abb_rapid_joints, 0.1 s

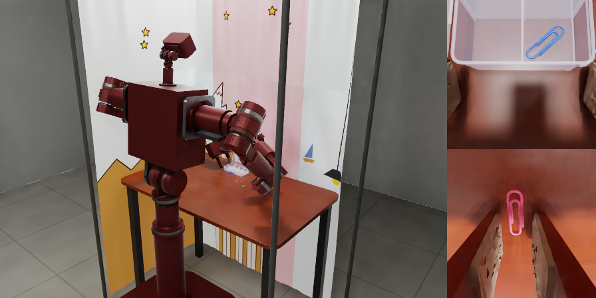R joints 145 -94 26 69 27 -87 57, 498 -157 16, 29 1 -96, -3 100 0, 15. L joints 19 100 -65 -22 -50 78 81, 559 160 21, -2 -53 -85, -100 9 -3, 64. Camera -1024 -1142 861, 72 60 -34, 64 -77 0
T_ROB_R: MoveAbsJ [145.2,-94.1,26.4,68.8,27.2,-87.4,57.4], vmax, fine, tool0;
T_ROB_R: g_MoveTo 14.6;
T_ROB_L: MoveAbsJ [19.0,100.3,-64.7,-22.2,-50.0,78.2,80.6], vmax, fine, tool0;
T_ROB_L: g_MoveTo 63.8;

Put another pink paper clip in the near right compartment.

T_ROB_R: MoveAbsJ [145.1,-94.3,26.1,68.2,27.0,-87.2,57.4], vmax, fine, tool0;
T_ROB_L: g_MoveTo 51.2;
